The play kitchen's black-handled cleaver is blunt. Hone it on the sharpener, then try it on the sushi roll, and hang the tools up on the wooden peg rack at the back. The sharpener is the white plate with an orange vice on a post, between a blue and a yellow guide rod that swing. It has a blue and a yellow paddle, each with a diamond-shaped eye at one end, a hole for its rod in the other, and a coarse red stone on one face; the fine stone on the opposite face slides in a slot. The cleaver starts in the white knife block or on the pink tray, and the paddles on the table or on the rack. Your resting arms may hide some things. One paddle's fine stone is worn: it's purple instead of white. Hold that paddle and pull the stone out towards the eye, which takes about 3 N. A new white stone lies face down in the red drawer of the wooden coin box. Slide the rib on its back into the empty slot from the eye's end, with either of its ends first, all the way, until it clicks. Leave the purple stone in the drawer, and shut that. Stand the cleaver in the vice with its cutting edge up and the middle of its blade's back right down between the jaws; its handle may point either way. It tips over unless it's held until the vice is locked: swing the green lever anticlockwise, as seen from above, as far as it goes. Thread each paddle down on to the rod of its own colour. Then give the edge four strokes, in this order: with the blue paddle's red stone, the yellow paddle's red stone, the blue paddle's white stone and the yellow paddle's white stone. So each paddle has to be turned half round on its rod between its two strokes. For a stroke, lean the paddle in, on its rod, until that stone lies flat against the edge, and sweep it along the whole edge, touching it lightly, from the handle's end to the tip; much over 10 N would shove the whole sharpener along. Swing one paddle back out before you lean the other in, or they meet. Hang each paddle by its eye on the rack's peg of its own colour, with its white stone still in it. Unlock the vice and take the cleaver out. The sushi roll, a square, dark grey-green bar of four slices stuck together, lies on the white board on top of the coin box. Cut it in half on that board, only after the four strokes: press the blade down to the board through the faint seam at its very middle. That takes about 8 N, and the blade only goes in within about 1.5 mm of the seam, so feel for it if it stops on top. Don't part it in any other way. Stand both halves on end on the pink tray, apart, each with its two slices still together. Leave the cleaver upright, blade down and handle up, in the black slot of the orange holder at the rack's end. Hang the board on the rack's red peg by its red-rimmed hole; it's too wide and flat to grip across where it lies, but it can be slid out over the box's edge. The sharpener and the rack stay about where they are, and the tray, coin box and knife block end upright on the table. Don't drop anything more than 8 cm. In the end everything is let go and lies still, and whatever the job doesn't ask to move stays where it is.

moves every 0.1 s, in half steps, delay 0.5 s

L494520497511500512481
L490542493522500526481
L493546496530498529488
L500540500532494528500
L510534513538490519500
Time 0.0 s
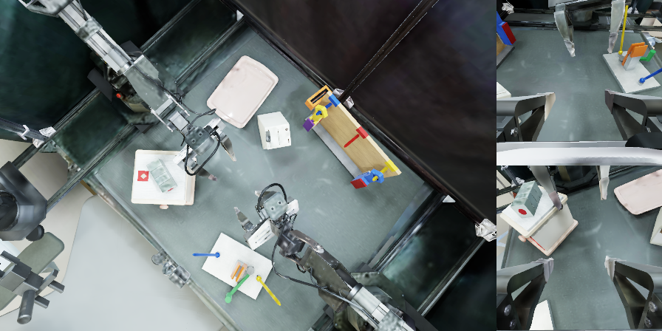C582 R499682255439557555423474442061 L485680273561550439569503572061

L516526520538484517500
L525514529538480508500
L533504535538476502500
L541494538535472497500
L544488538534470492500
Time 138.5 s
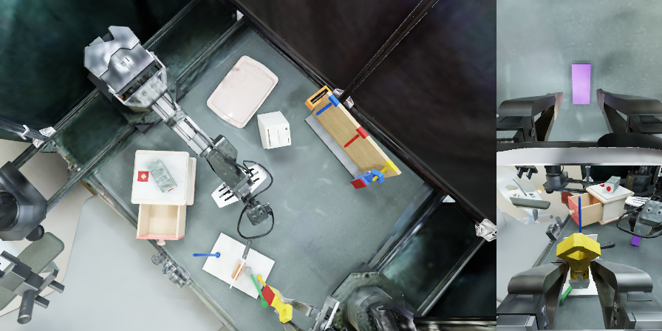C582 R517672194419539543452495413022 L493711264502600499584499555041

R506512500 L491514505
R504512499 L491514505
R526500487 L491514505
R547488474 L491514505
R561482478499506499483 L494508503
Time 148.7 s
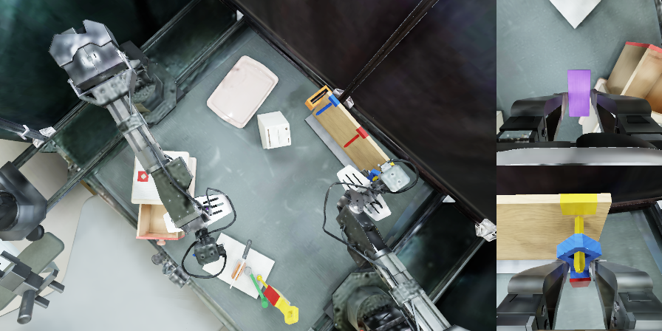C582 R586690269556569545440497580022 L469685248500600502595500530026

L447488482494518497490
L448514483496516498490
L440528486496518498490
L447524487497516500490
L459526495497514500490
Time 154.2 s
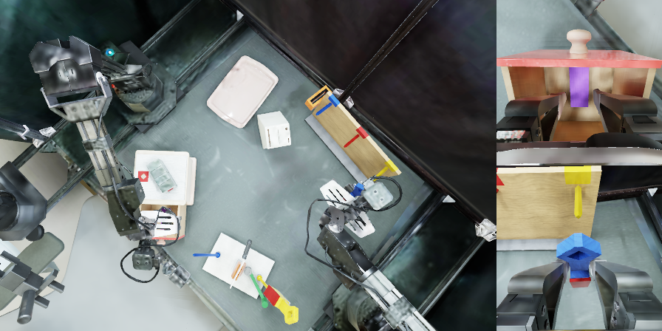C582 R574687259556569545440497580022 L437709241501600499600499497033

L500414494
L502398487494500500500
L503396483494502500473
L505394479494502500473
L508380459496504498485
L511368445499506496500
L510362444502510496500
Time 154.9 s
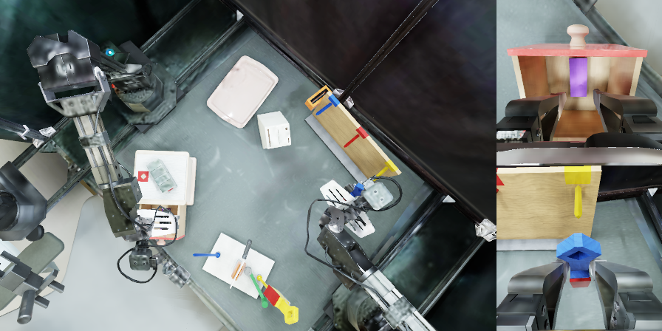C582 R574687259556569545440497580022 L436702243501600502600499497033

L507364449506510497500
L502370459509512497500
L501380469513512496500
L497446467516514496500
L495508463517516495500
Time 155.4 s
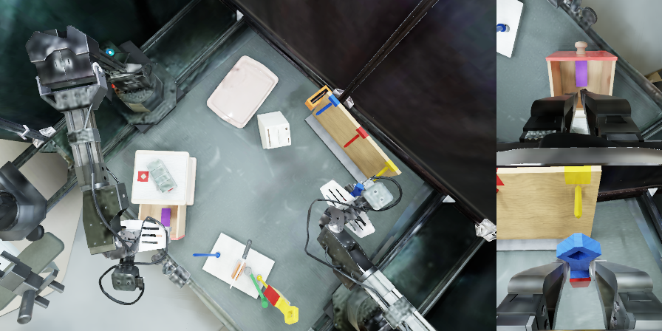C582 R574687259556569545440497580022 L438679236502600503600499495002

L495532466514512495500
L495546472510510496500
L498554474509508497500
L499564473509508497500
L501544480506506497500
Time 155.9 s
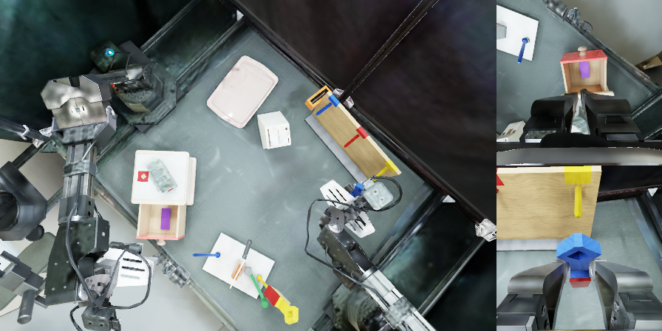C582 R574687259556569545440497580022 L438660228504599513599498485002

L499542482503508497500
L499550482503508497500
L498566480506508497500
L497550489506506497500
L497550491506508497500
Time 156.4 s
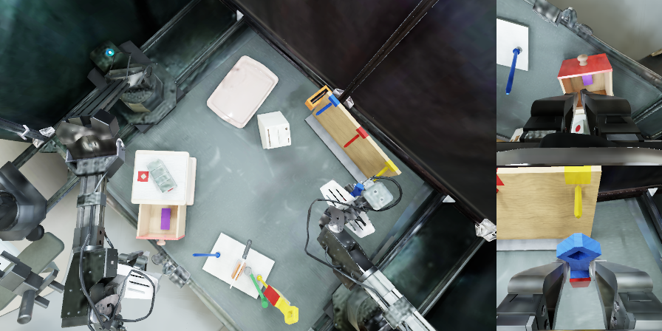C582 R574687259556569545440497580022 L437674222508597524597498478002

L497558491509508497500
L497568491509510497500
L497548491506506497500
L499536493504506499500
L500532494504506499500
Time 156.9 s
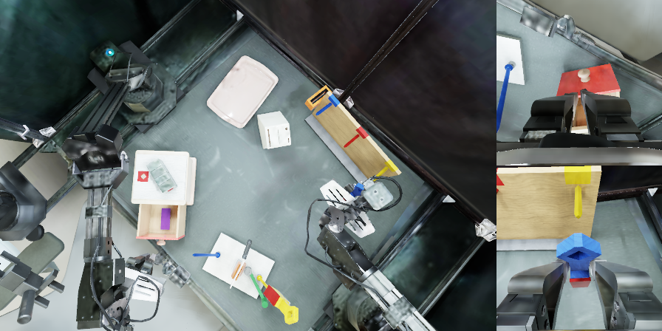C582 R574687259556569545440497580022 L436687218511595528596497472002

L500526494
L499518493499504499500
L497514494
L497514497501504499500
L500510497
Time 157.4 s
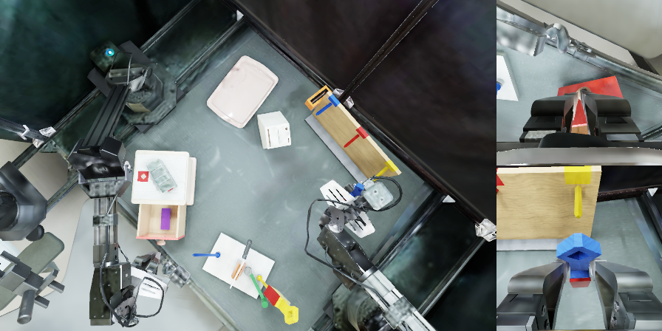C582 R574687259556569545440497580022 L436702218514592536594499467002

L500508497501504499500
L502504496
L500502494
L502496493
L502494496
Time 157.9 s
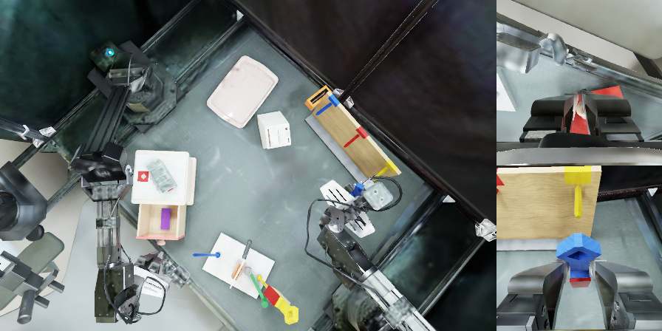C582 R574687259556569545440497580022 L435708217515592537593499464002

L500490497
L501490499
L499490499
L500490497
L500492497
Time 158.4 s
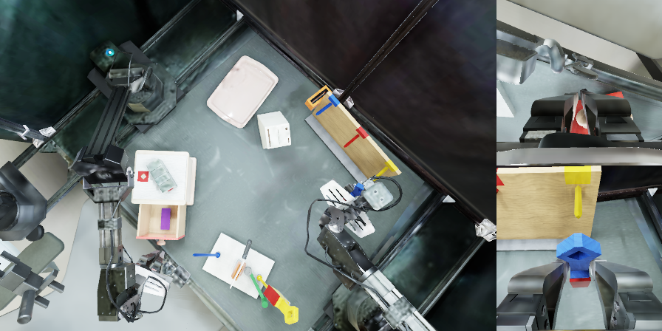C582 R574687259556569545440497580022 L435710217516592537593499463002

L500492497
L500492497
L500494497
L500492497
L500492497
L500494497
L501494499
L500494497
L501496499
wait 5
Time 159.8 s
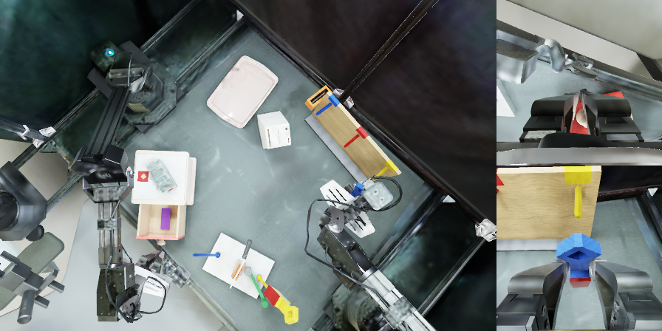C582 R574687259556569545440497580022 L435710217516592537593499463002

L501500527
L500500555
L502500575
L503506588
L503510591
L505512584
L507514568506496500500
L508514558507496499500
L507514551507496499500
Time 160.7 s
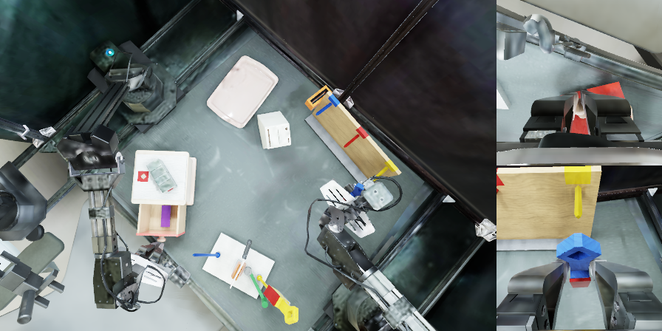C582 R574687259556569545440497580022 L435708225516592535592498461002

L509514547504496499500
L507514540
L509514536506496500500
L509514527506496500500
L509516527506496500500
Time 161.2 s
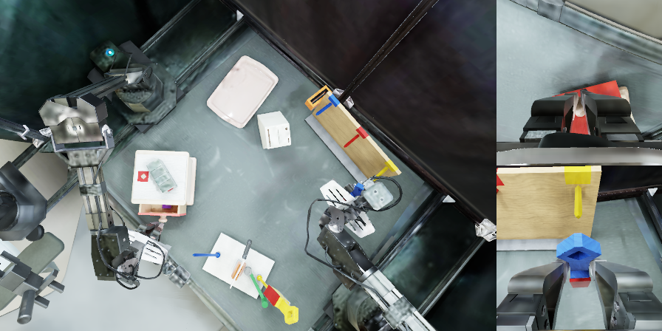C582 R574687259556569545440497580022 L435708238517592535592498461002

L509516527506496500500
L506516530506496500500
L509516530506496500500
L508514526506496500500
L508514520507496499500
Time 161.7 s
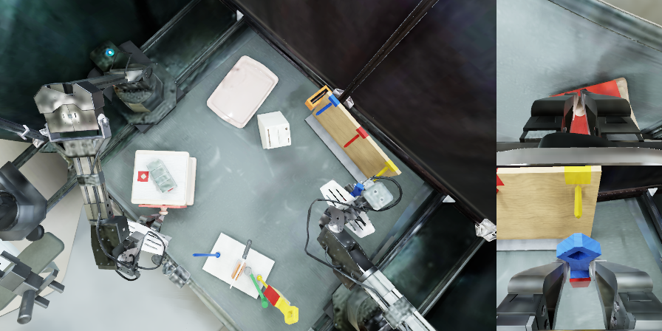C582 R574687259556569545440497580022 L435708243517592534592498461002

L507516516507496499500
L507516516507496499500
L508516514504496499500
L508516514506496500500
L505514511
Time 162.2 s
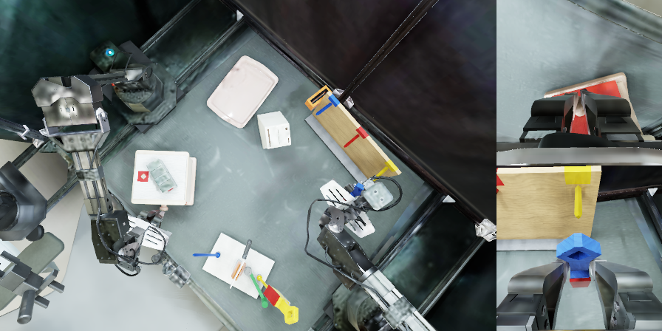C582 R574687259556569545440497580022 L435707246516593534592498461002

L505510509
L504512507
L504510507
L503508506
L504506504
L504506504
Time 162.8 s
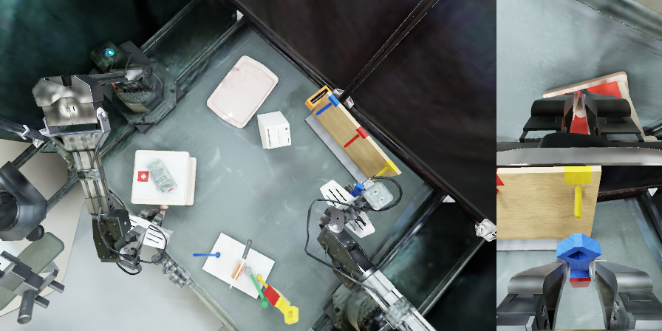C582 R574687259556569545440497580022 L435708247516592535592498462002

L502484487500498497500
L498460469496496496500
L501438463482492492540
L501426460465490489540
L501418463454488486531
L501418472451488483512
R473488492497486500490 L501426477452488485500
R445478486497472500490 L498430477457490486500
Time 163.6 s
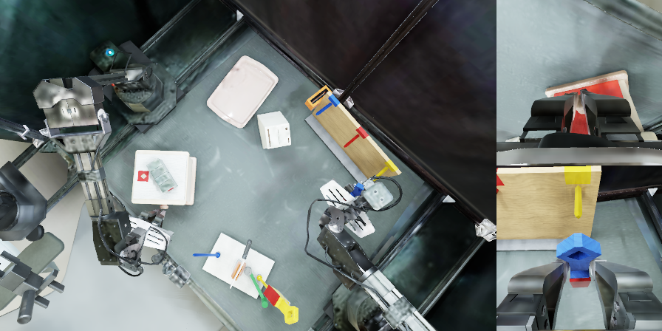C582 R574687259556569545440497580022 L436706246517592536593497464008

R442476483497472500490 L493444481468494489500
R438476481494470500490 L492446483468496489500
R434474480494468500490 L491442481464494488500
R441476484496474501490 L489446480468496489500
R435472484496472501490 L489446480468498489500
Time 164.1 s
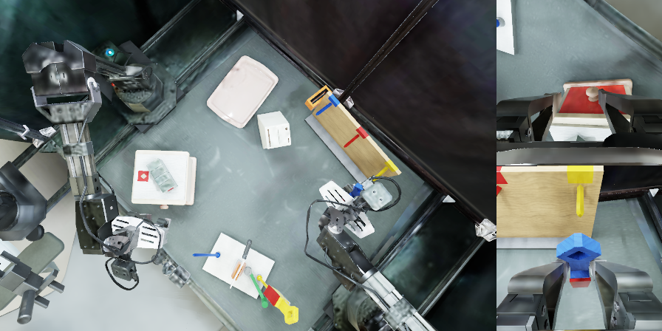C582 R572686259554570547437498577022 L439692241524596511596479481045

R433470484494468500490 L491444481464496488500
R438474484497472500490 L489448480468496489500
R434474483497472500490 L488446481468496489500
R433470481494468500490 L491442481465494486500
R438472484496472501490 L489446483468498489500
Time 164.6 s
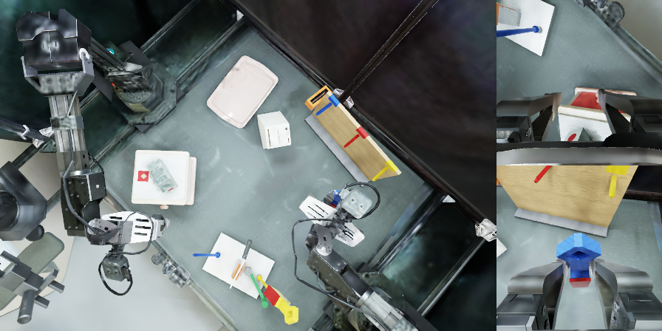C582 R558681255543571555421500561022 L441683240532595493595468495045

R435470484496472501490 L489446480468498489500
R430470484496468501490 L491442481466496488500
R438474484496472501490 L488448481469496488500
R434474483496470501490 L488446481468496486500
R428470483496468501490 L491442481465496486500
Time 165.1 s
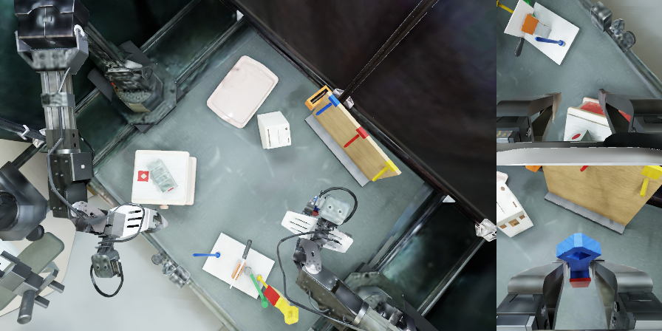C582 R545676251530573561409504541022 L443674238541588476591461511045

R435472484497472503490 L489448483471498489500
R433474481494470503490 L491450481469498488500
R428472483493466501490 L491448481466496488500
R434478486496470501490 L488454481471498489500
R431478483496470501490 L489456483471498487500
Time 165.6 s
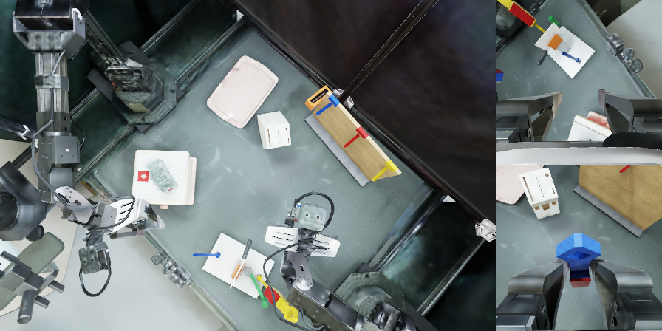C582 R532671248518575563402506521022 L444665236551577462586457528045

R424478481494468500490 L489458483466494485500
R431480483494472500490 L488462484471498487500
R431480483493470501490 L486468483471498487500
R424476481493466501490 L489470483468496486500
R434478483496472501490 L488472484473498487500
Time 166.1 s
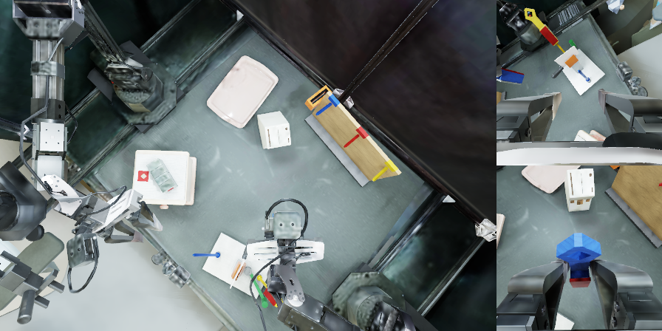C582 R519665244503578563400506498022 L446657234560564451580459544045

R428480480494470503490 L488480484473498487500
R421478478494466503490 L491486484469496485500
R433482481494472503490 L488490484475496485500
R430482481494470503490 L486504483476496484500
R421480478494466503490 L488514481471494484500
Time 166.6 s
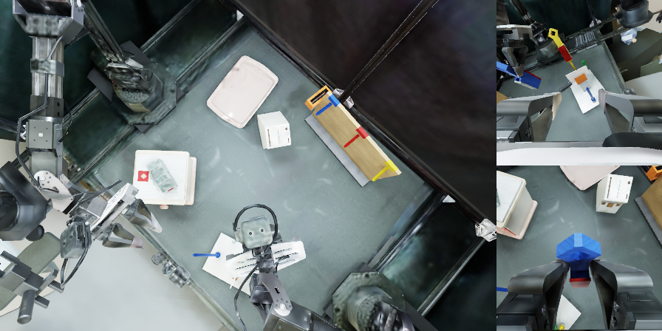C582 R504659240489581558404506473022 L448651233570545444571465560045

R433484481494472503490 L486516483478498485500
R428486477494470503490 L489528483476496484500
R421486475494466503490 L489542483471494484500
R434490480494472503490 L488538484478496485500
R433492478494472503490 L485548484478496485500
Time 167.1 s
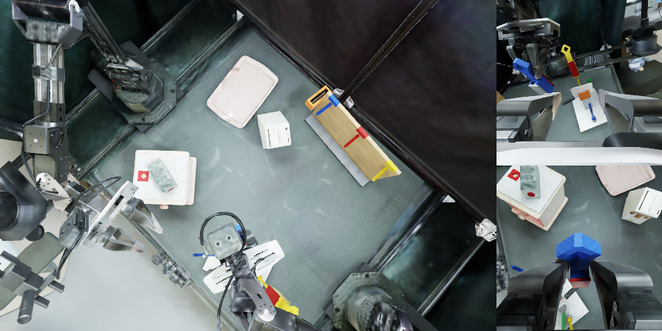C582 R492656237478583552412505454022 L449650231577528442564474572045

R427494478494468503490 L488560484474494484500
R434496480494472503490 L486558485478496485500
R440494480494474503490 L485556487481498485500
R445494480494476503490 L485552487480498488500
R447494482496478504490 L483548488483498488500
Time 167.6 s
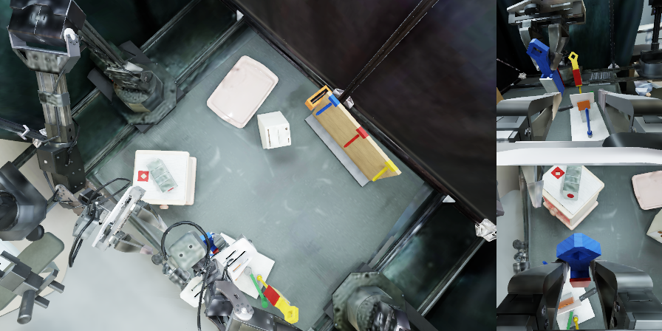C582 R478654233468585542424504435022 L451658230583509445556486582045

R454494483496482504490 L483538488486498491500
R464494485496484504490 L482526487487500493500
R471498487496488504490 L481512485492502494500
R478504488497490503490 L479500487496504496500
R480504488498490504490 L480496488
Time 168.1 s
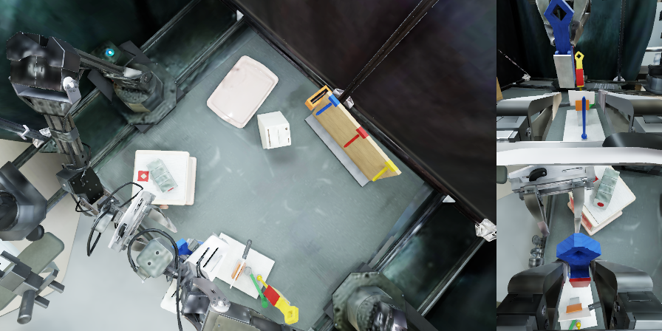C582 R466654229461586532439502421022 L453671229587494451549497587045

R482504490498490504490 L480494488
R482506487498490504490 L480496488
R483510488497492503490 L480496488
R485508490497494503490 L483496491
R489506491 L489498494
